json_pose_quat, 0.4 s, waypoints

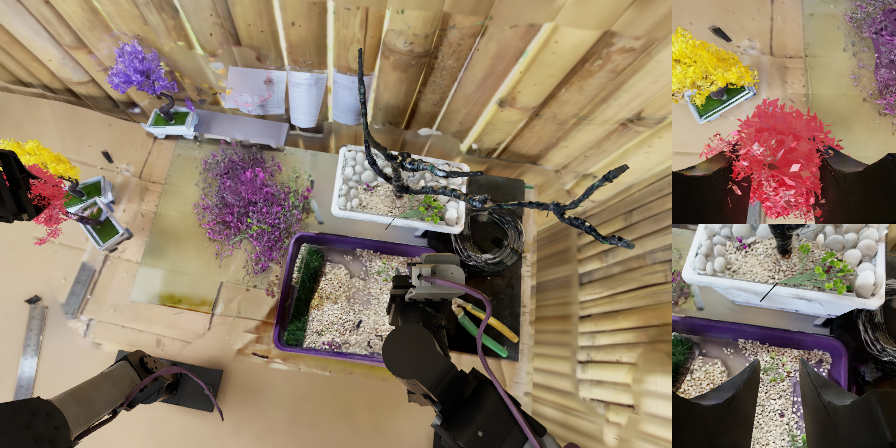R 257 -91 191, 90 17 -39, 19 -98 0, 29. L 279 498 232, 74 -2 -67, 1 -100 4, 35. Camera 150 1 763, 28 6 -96, 18 -98 -1
{"right": {"position": [0.257, -0.091, 0.191], "rotation": [0.051, -0.830, -0.080, -0.549], "gripper": 0.029}, "left": {"position": [0.279, 0.498, 0.232], "rotation": [0.018, 0.914, 0.012, 0.405], "gripper": 0.035}}

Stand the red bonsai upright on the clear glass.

{"right": {"rotation": [0.050, -0.829, -0.079, -0.552], "gripper": 0.030}, "left": {"position": [0.282, 0.503, 0.248], "rotation": [0.007, 0.906, 0.002, 0.424], "gripper": 0.000}}
